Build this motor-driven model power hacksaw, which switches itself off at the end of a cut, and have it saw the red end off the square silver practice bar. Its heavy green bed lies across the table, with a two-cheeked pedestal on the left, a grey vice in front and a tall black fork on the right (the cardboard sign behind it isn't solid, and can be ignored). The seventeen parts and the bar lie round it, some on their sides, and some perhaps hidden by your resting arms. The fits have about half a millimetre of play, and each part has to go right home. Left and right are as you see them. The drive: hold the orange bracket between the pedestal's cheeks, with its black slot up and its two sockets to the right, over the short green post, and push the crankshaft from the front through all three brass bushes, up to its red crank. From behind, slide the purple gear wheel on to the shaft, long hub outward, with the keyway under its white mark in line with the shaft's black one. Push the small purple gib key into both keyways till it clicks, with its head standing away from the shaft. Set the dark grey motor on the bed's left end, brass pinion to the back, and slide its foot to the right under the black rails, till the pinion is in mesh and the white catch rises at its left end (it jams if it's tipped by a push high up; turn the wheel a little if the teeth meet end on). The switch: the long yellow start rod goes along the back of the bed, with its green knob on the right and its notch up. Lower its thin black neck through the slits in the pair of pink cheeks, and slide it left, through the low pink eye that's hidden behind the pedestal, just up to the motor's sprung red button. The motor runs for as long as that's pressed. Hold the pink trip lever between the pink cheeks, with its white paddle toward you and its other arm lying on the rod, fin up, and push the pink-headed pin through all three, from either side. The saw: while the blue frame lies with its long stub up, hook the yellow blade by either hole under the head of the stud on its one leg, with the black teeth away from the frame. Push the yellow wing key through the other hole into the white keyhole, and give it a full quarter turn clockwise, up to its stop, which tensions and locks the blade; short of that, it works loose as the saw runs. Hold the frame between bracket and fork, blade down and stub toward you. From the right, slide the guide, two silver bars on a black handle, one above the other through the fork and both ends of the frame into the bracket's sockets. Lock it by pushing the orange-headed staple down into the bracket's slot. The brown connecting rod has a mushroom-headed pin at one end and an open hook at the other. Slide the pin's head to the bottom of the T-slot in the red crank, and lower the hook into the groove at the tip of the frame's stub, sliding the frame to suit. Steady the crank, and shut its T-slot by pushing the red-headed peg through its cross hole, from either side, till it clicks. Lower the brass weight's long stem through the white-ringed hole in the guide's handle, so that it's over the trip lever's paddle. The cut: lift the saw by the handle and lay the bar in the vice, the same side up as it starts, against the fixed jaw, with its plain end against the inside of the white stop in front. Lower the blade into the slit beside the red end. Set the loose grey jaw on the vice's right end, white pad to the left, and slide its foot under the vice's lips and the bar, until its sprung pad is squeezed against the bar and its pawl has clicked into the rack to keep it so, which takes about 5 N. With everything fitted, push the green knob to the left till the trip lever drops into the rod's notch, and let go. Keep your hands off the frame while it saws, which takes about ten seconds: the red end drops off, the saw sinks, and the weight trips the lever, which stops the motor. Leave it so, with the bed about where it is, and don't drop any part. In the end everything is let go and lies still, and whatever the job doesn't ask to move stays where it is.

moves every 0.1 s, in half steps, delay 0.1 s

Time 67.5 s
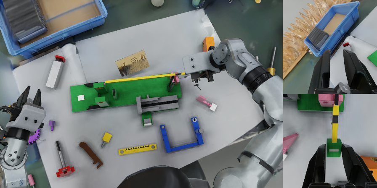C580 R539696302476597495485501599022e567632265 L428662283509534594578557472019e431650194

R500508500
R500510500
R501510502
R501510502
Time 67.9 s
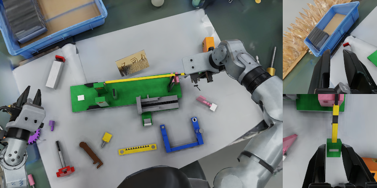C580 R539697302476597495484501599022e567632265 L428662283509534594578557472019e431650194

R501508502
R502508501
R502510501
R502510499
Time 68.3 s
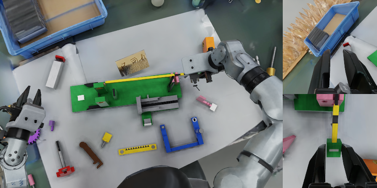C580 R539699302475597495485501599022e566633265 L428662283509534594578557472019e431650194

R504510501
R504510501
R504510501
R504510499
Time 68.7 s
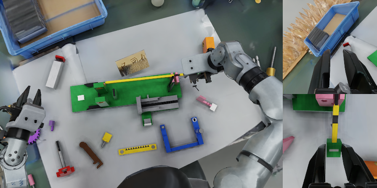C580 R538700302475597495485501599022e566634265 L428662283509534594578557472019e431650194

R504512499
R504512499
R504510499
R506508500
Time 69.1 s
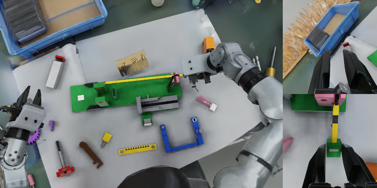C580 R538701302475597495485501599022e566635266 L428662283509534594578557472019e431650194

R504506499
R504504499
R504504499
R504504499
R506504500
R506504500
R506504500
R504504499
R504504499
R504502499
hold
hold
R504502499
R504502499
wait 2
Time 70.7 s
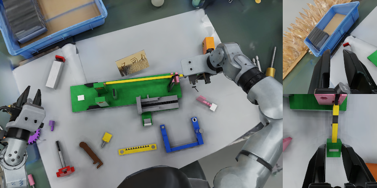C580 R539702302475597495485501599022e566635266 L428662283509534594578557472019e431650194

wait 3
R498500499
R496498499499498502490
R494498500
R490498499
R488498499
R486498498
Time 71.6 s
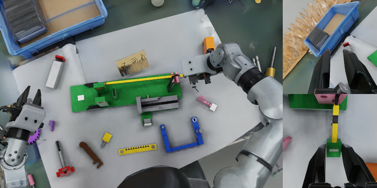C580 R539702302476597495485501599022e566635266 L428662283509534594578557472019e431650194

R486498498
R484498499
R482498499
R482498499
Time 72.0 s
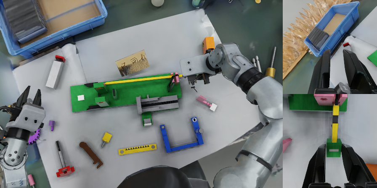C580 R538703302476597495485501599022e565635266 L428662283509534594578557472019e431650194

R482496499
R482496499
R480496498
R475496499
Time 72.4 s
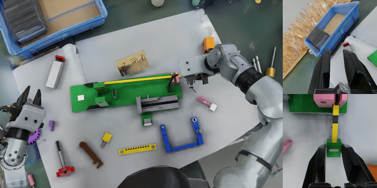C580 R538703301477597495486501599022e565635266 L428662283509534594578557472019e431650194

R471496498
R470496497501496504490
R471496498500494506490
R473494499500494506490
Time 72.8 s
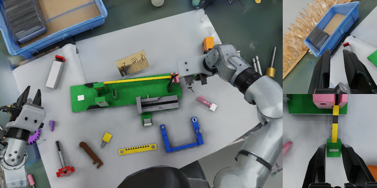C580 R537703301478597496487501599022e565635266 L428662283509534594578557472019e431650194

R477492500500494506490
R481492501500496506490
R481492501500496506490
R481492501498496506490
R481492501498496506490
R482492499498496506490
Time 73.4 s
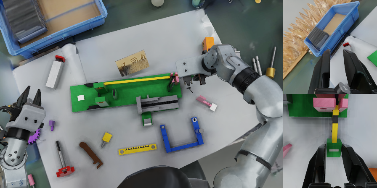C580 R536703301478597495486501599022e564635266 L428662283509534594578557472019e431650194

R482492499500496506490
R482492499500496506490
R485490500501496504490
R489488501
R491488502501496502490
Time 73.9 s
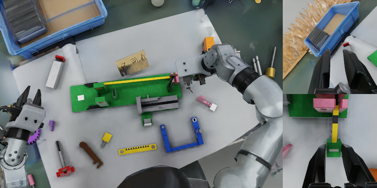C580 R536703301478597495486501599022e564635267 L428662283509534594578557472019e431650194

R493488502500496500490
R497488503
R499488504501496498490
R499488502
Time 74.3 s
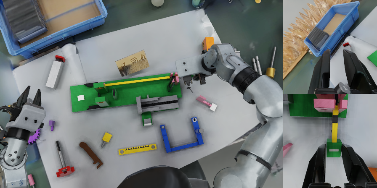C580 R536702301478598495485501599022e564635267 L428662283509534594578557472019e431650194

R501488502501496498490
R499490502
R498490501
R498490501
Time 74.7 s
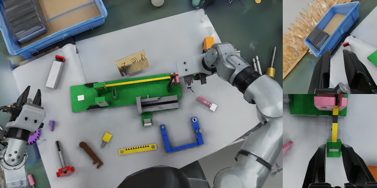C580 R537702301479598495484501599022e564634267 L428662283509534594578557472019e431650194

R497490503
R497490503
R497490503
R496492501
R496490501
R496490501
R493490502
R489490501
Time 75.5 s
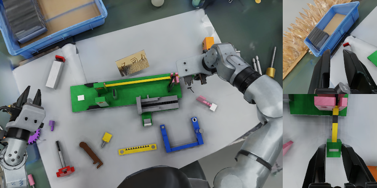C580 R537702301479598495484501599022e564634267 L428662283509534594578557472019e431650194

R487490501
R485490502501496504490
R481490501502494509490
R479490502501490511490
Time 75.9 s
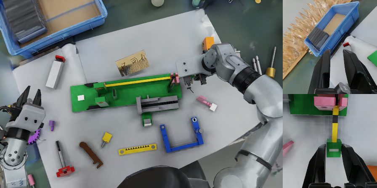C580 R537702301480598495485502599022e564634267 L428662283509534594578557472019e431650194

R479490502502490509490
R481490501502492509490
R481490501502494507490
R481490501500494506490
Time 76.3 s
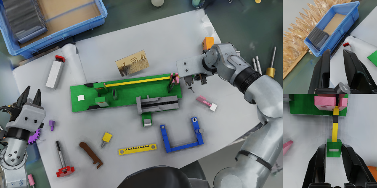C580 R537702301479598496483501599022e565634266 L428662283509534594578557472019e431650194

R481490501500494506490
R481490501500494506490
R481490501500494506490
R481490501500494506490
R483490501500494506490
R487490502500494506490
R489490501500494506490
R491490502501494504490
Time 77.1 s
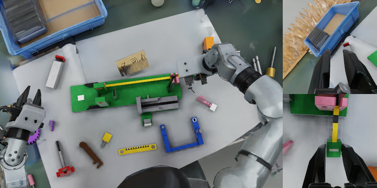C580 R537702301478597495483501598022e565634266 L428662283509534594578557472019e431650194

R493490502501494504490
R495490503501496504490
R499490504501496504490
R499490502
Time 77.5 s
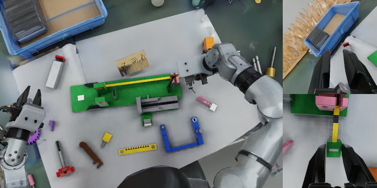C580 R537702301477597495482501598022e565634266 L428662283509534594578557472019e431650194

R499490502
R499490504
R497490503
R497490503
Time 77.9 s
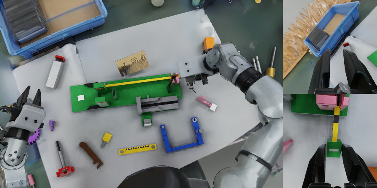C580 R537702301477597495481501598022e565634266 L428662283509534594578557472019e431650194

R497490503
R497490503
R497490503
R497492503
R497492503
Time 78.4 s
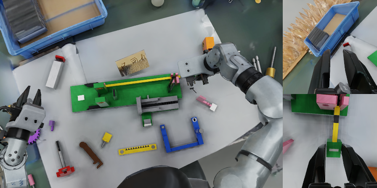C580 R537702301477597494481501598022e565635266 L428662283509534594578557472019e431650194

R496492505
R496492505
R494492505
R493492504504500499490
R489490503
R486490504503498503490
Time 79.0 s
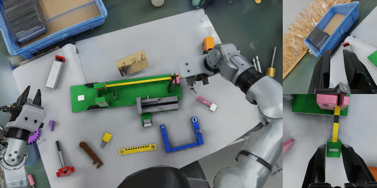C580 R537702300478597494481502598022e565635266 L428662283509534594578557472019e431650194

R483490508504494509490
R479490507502492513490
R476490505503492511490
R474490505504494507490
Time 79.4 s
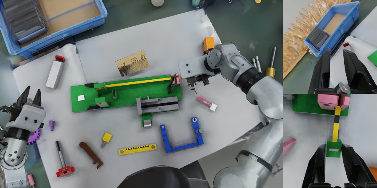C580 R537702300476597493480502598023e566635266 L428662283509534594578557472019e431650194

R476488505504496507490
R476490505505496506490
R476490505504496507490
R476490505504496507490
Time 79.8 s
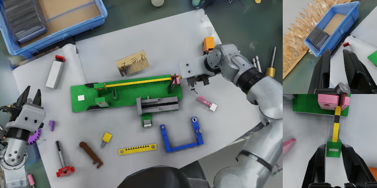C580 R537702300476597493480502598023e566635266 L428662283509534594578557472019e431650194

R476488505504496507490
R476490505504496507490
R476490505502496507490
R477488506502496507490
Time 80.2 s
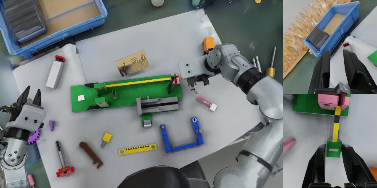C580 R537702300476597494480502598023e566634266 L428662283509534594578557472019e431650194

R477490506504496507490
R476490505504496507490
R476488505504496507490
R479490507504496507490
R481490507504496507490
R486490506504496507490
R488490507504498507490
